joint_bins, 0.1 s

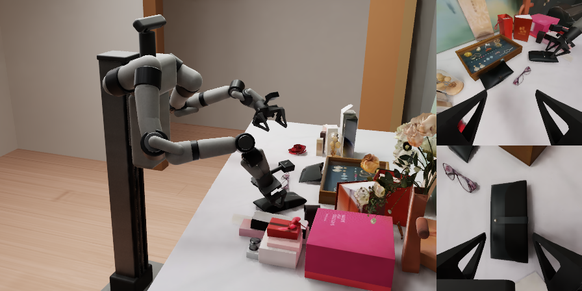R joints -21 28 -29 -102 12 64 -39, 544 -74 44, 19 49 -85, 74 -64 -20, 89. L joints 37 44 52 -145 38 44 -48, 442 291 177, 71 -50 -50, -57 -82 1, 89. Torso joints 598. Base. Camera 974 -1627 818, -36 87 -34, 93 38 0

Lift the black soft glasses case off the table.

130 128 126 126 126 128 132 253 128 128 128 128 128 128 128 252 128 128 128 128
